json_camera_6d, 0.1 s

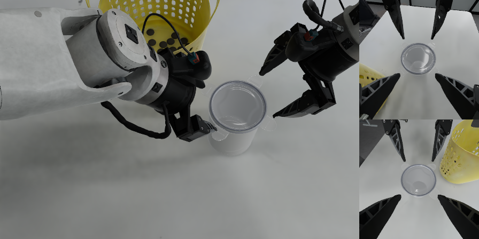R 161 -45 741, -57 45 69, -20 -89 42, 82. L 40 -22 733, 56 24 79, 20 89 -42, 82. Camera 809, 0 -42 -91
{"right": {"position": [0.161, -0.045, 0.741], "rotation": [-0.800, -0.099, -0.592, -0.200, -0.887, 0.417], "gripper": 0.082}, "left": {"position": [0.040, -0.022, 0.733], "rotation": [0.800, -0.395, -0.451, 0.202, 0.886, -0.418], "gripper": 0.082}}

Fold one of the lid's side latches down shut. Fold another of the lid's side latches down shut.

{"right": {"position": [0.159, -0.043, 0.746], "rotation": [-0.802, -0.090, -0.591, -0.207, -0.885, 0.417], "gripper": 0.082}, "left": {"position": [0.042, -0.020, 0.737], "rotation": [0.800, -0.395, -0.452, 0.202, 0.886, -0.417], "gripper": 0.082}}
